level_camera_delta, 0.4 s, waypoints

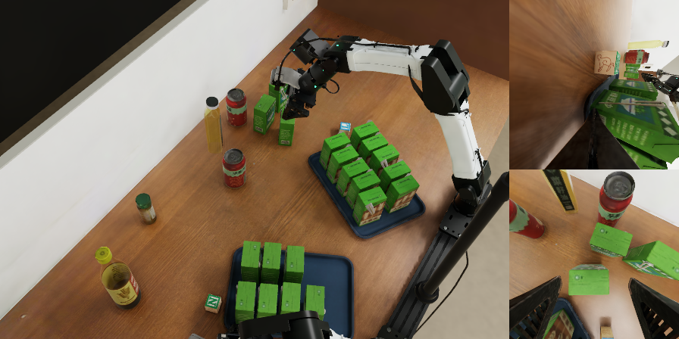R 93 966 903, -49 87 9, 15 -2 99, 89. L -42 1082 326, 6 46 89, 5 -89 45, 0. Camera 1101, 0 82 58, 100 0 0

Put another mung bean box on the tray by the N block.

R500494493498496502501 L510519493490504498500
